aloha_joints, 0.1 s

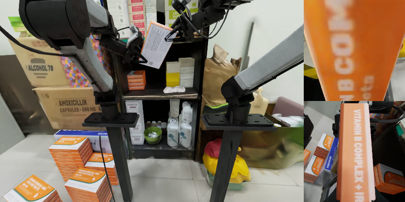R joints 31 48 52 -34 -48 -57, 147 4 825, 11 93 -34, 85 9 52, 21. L joints 8 49 44 -59 58 95, 186 111 742, 35 -81 -47, -86 -7 -51, 21. Camera -409 2 788, 91 14 -39, 12 -99 -6
[0.132, 0.852, 0.775, -1.025, 1.020, 1.655, 0.22, 0.540, 0.846, 0.913, -0.601, -0.836, -1.001, 0.22]

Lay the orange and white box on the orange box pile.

[0.131, 0.856, 0.779, -1.031, 1.020, 1.675, 0.64, 0.540, 0.846, 0.913, -0.601, -0.836, -1.001, 0.18]
